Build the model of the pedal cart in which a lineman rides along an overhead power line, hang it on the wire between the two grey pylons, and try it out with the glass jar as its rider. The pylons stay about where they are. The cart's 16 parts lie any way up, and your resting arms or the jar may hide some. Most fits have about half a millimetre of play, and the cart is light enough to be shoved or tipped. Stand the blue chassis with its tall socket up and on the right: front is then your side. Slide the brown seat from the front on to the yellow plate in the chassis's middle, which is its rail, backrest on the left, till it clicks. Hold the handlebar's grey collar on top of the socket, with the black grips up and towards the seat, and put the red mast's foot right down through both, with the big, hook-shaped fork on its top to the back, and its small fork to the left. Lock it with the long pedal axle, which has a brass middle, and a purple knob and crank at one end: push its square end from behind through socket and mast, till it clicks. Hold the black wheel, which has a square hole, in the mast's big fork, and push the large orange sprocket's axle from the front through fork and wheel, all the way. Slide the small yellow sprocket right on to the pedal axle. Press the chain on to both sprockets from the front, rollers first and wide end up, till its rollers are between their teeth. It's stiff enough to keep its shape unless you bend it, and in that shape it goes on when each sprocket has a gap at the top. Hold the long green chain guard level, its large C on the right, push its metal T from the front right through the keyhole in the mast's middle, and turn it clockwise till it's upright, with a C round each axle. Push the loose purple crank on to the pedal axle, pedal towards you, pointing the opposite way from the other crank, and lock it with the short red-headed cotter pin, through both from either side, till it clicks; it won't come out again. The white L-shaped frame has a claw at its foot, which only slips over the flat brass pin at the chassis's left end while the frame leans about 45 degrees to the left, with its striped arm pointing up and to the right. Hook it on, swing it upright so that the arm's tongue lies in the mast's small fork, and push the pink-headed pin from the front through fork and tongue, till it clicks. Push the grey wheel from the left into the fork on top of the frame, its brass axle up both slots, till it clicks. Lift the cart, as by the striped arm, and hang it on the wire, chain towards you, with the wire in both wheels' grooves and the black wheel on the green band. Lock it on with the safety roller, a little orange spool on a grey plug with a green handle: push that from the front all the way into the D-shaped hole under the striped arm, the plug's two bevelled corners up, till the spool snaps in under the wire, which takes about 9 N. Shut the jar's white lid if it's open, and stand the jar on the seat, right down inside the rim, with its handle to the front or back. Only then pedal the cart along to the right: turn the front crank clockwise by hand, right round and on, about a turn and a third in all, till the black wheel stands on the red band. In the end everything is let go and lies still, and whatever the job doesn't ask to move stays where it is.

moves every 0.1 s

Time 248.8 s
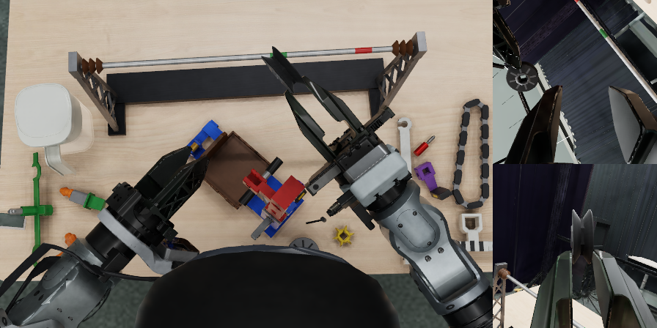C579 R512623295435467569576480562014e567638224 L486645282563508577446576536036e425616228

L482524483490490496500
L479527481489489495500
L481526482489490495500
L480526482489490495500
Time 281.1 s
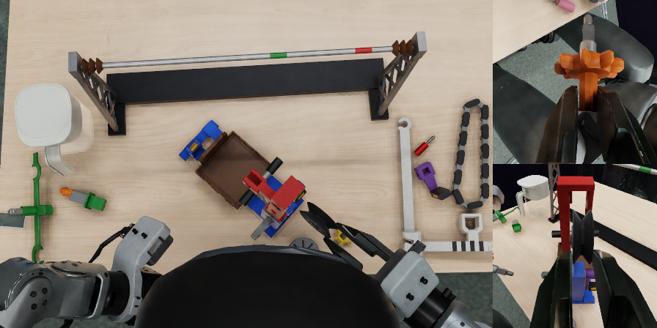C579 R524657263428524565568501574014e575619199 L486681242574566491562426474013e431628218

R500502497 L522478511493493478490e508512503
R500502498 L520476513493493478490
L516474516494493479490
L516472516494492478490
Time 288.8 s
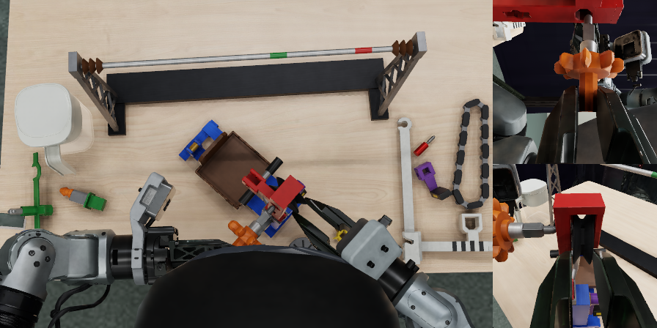C579 R515657270429525565568502573014e573627204 L499655257600499504499400500013e438637222

R498496502 L500503498
R498496502 L500503498
R498497502 L500503499
R498497502 L500503499
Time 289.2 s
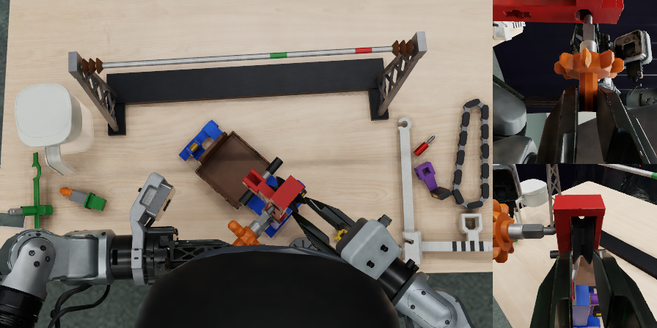C579 R515657271428524565568502573014e573627204 L499655257600499504499400500013e438637222

R498497502 L500503499
R499497501 L500503498
R499497501 L500503498
R499497501 L500502499
R499498501 L500502499
R499498501 L500502499
R499498501 L500502499
R499498501 L500502499
R499498501 L500502499
R499498501 L500502499
L500502499
L500502499
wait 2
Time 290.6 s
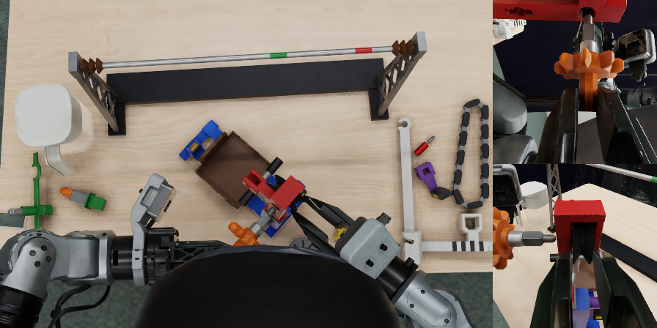C579 R515656271428524565568502574014e573627205 L500655256600500504500400500013e438637222

hold
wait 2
R501500499501500500490 L500501499500499500490
R502501499502499501490 L501501499501498500490
R502501499 L502501500
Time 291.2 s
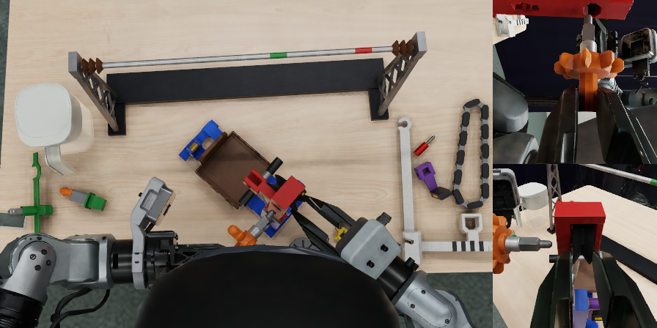C579 R515656271428522565567501574014e573627205 L499656256600501505500400501013e438637221

R502501500 L502499502
R502501500 L502498503
R502501500 L502498503
R502501500 L503498504
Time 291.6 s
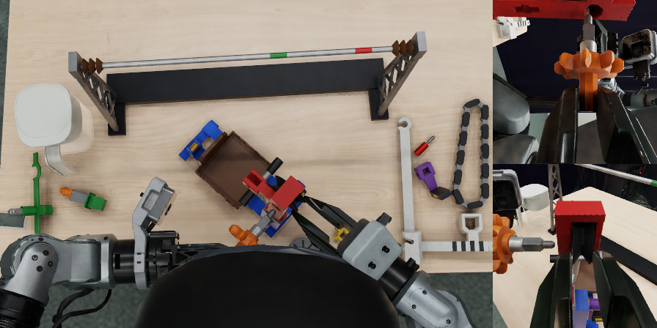C579 R515656271427522565567501574014e573627205 L500657256600501505501400500013e438637221

R502501500 L504497505
L504497505
L504497504
L504497504
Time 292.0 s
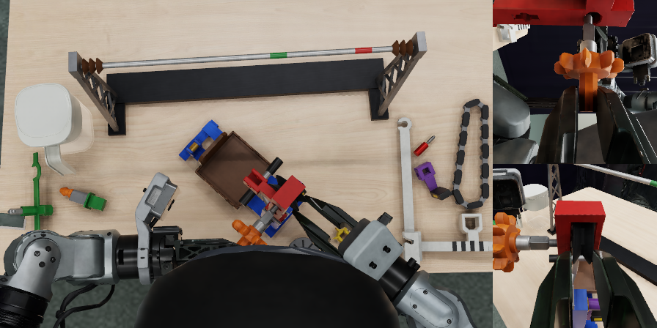C579 R515656271427522565567501574014e573627205 L501657257600501505501400500013e439638222

L504497504
L504497504
L504498505
L504498505
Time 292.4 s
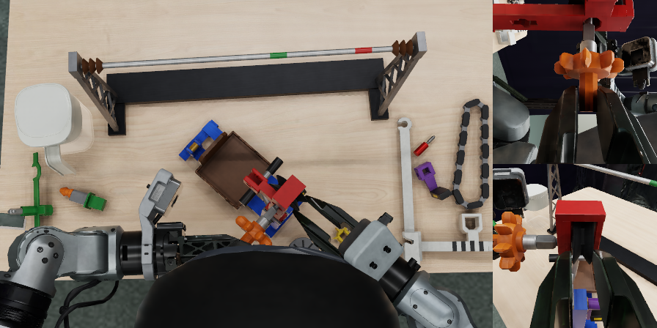C579 R515656271428522565567501574014e573627205 L502657258600501505501400499013e439639223

L504498505
L504497504
L504497503
L503498503e505504500
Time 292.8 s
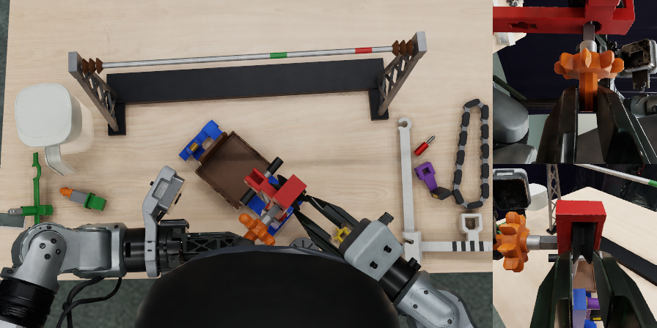C579 R515656271428522566567500574014e573627205 L503656259600501505501400500013e440639224

L502498502e505504500
L501498503
L500499503
L500499502
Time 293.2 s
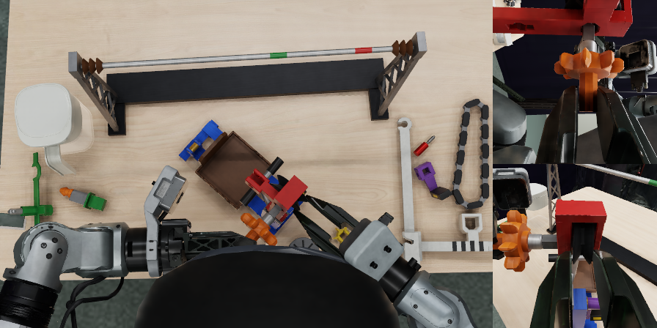C579 R515656271428522566567500574014e573627205 L503656259600500505500400501013e441640224

L500499502
L500499502
L500499502
R500501499498500500490 L501499502501500501490
R502501499497500499490 L501499501501499503490
R502500500497500499490 L501498501
L501498501
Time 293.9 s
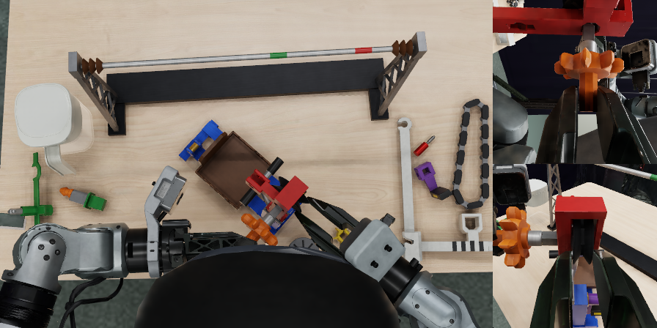C579 R516657271428524565567502574014e573627205 L503656259600502505502400500013e441640223

L501499502
L501499503
L502499504
L503499504
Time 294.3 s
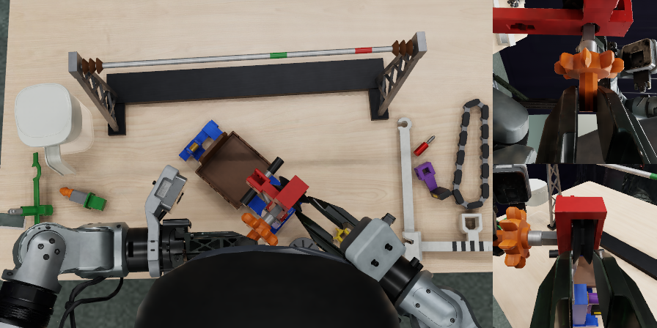C579 R516657271428525565567502574014e574626205 L503656259600503505503400500013e441640223

L503499504
L503499504
L503499505
L504499505
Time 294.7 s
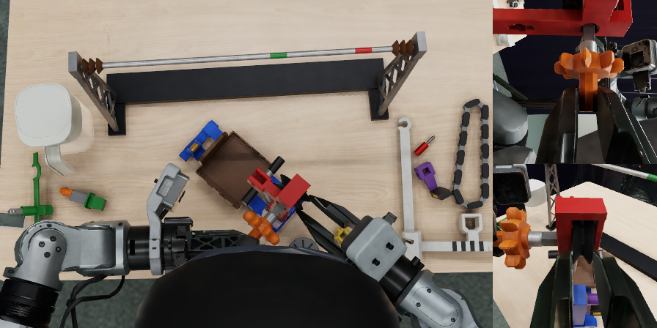C579 R516657271428525565567502574014e574626205 L504656260600502505502400500013e441640224

L504500506
L503500505
L503500503
L503499503
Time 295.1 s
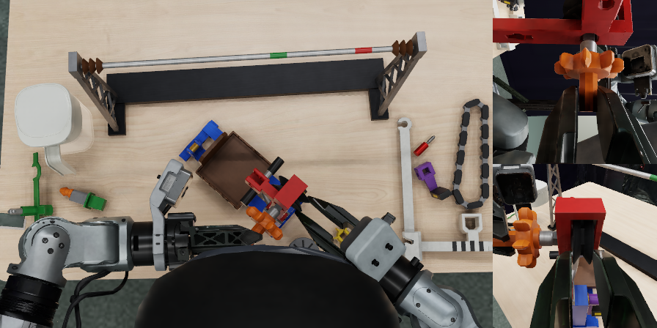C579 R516657271428525565567502574014e574626205 L505656261600502506502400500013e442641225

L503499503
L503499504
L503499504
L504499504
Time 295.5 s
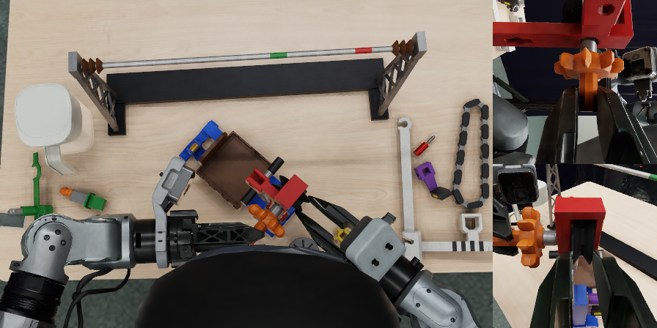C579 R516657271428525565567502574014e574626205 L505656262600503505503400500013e442641226

L504499505
L504500505
L504500505
L504500505
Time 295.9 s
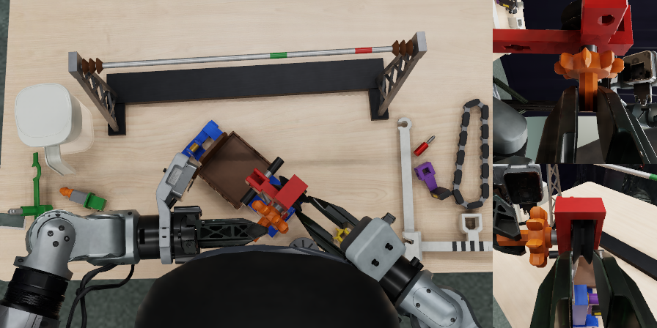C579 R516657271428525565567502574014e574626205 L506656263600502505502400500013e443642227

L504500505
L504500505
L503500504
L502500502e505504501
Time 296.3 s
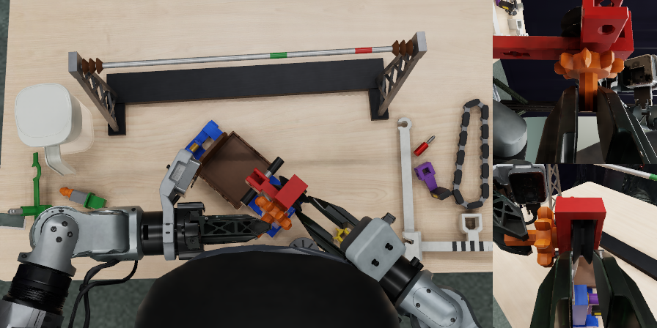C579 R516657271428525565567502574014e574626205 L507656264600502505502400500013e443642228

Le505503500
L500500501
hold
hold
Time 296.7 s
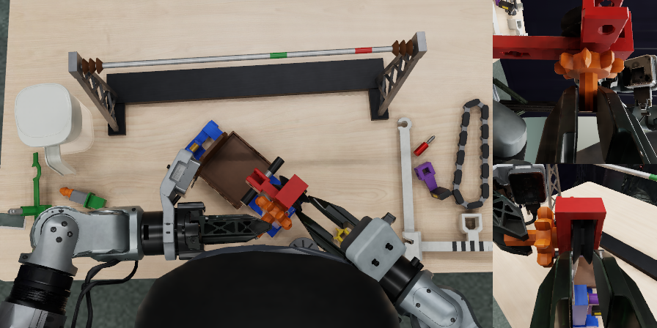C579 R516657271428525565567502574014e574626205 L507656264600502505502400500013e444643227

hold
hold
L500500500500500500519
L500500500500500500519
L500500500500500499515
